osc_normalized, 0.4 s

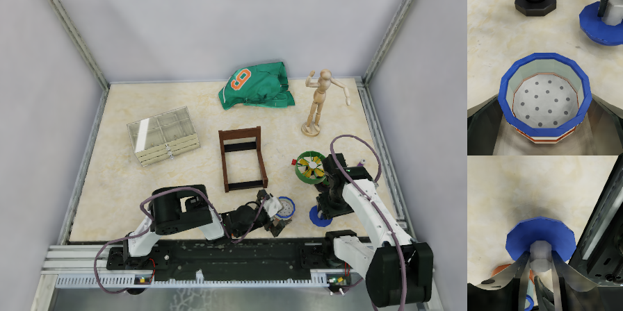R 125 -288 57, 0 -17 -98, -98 -19 3, 22. L 151 -162 27, 45 -88 -17, -89 -46 -1, 84. Camera -165 -23 952, 50 2 -87, 0 -100 -3

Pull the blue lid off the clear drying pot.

[-0.005, 0.002, -0.003, 0.002, 0.004, -0.001, 0.99, -0.003, -0.001, 0.000, -0.006, 0.000, 0.001, -1.00]
